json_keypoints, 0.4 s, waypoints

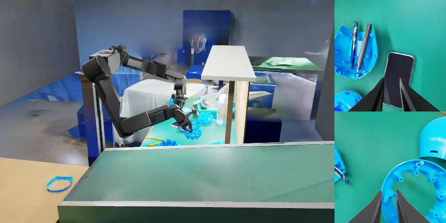R 530 -101 92, 53 22 -82, 37 -93 -2, 22. L 443 186 118, 0 -40 -92, -92 35 -15, 24. Camera 562 -1766 818, -10 93 -34, 99 10 0
{"right": {"points": [466.6, -128.1, 189.8, 522.3, -81.8, 92.0, 537.7, -120.6, 91.2]}, "left": {"points": [443.4, 234.1, 228.1, 422.8, 194.3, 114.6, 463.8, 178.7, 121.2]}}

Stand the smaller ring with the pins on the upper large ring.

{"right": {"points": [363.2, -179.4, 199.5, 427.2, -150.6, 101.7, 432.1, -170.0, 101.2]}, "left": {"points": [443.5, 234.1, 228.0, 422.2, 194.4, 114.5, 464.2, 178.5, 121.3]}}
